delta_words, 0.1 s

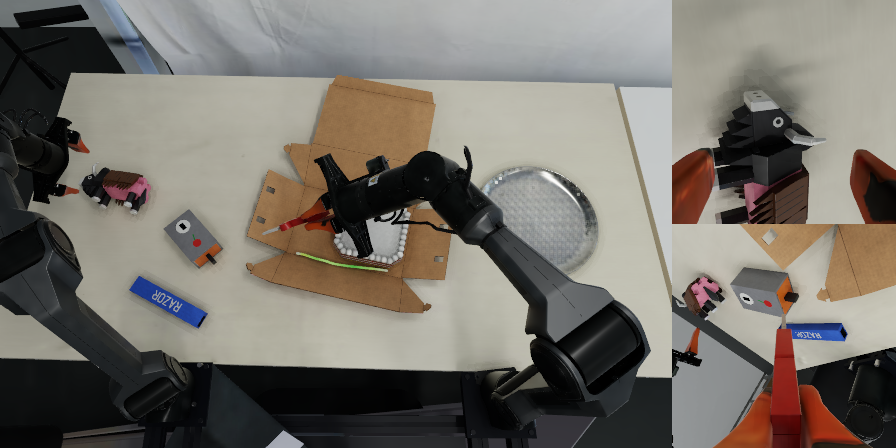R -41 642 266, -75 67 2, 40 47 -79, 12. L -536 773 427, 2 97 25, 19 -25 95, 77. Camera 885, 0 93 37, 100 0 0

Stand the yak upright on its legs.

R right 0 close 12 L left 1 down 4 away 2 tipaway 0 open 1
